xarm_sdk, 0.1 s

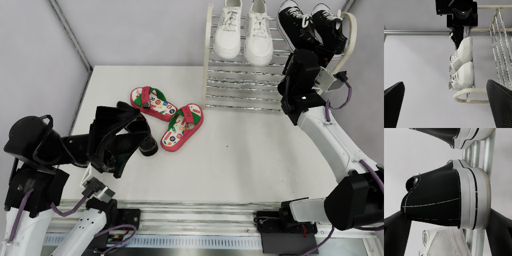R 454 -317 394, 81 -58 -2, -3 -1 -100, 74. L 126 135 448, 12 -99 4, 1 -4 -100, 85. Camera -119 15 861, 51 1 -86, 2 -100 -1
right.set_servo_cartesian([454.3, -317.0, 393.7, -91.1, -1.4, -125.7])
right.set_gripper_position(730)
left.set_servo_cartesian([126.0, 135.4, 448.4, -87.8, 0.2, -172.9])
left.set_gripper_position(831)

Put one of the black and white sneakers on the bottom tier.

right.set_servo_cartesian([452.7, -317.5, 418.1, -90.7, -0.3, -126.1])
right.set_gripper_position(331)
left.set_servo_cartesian([126.2, 135.7, 448.4, -87.8, 0.2, -172.8])
left.set_gripper_position(827)
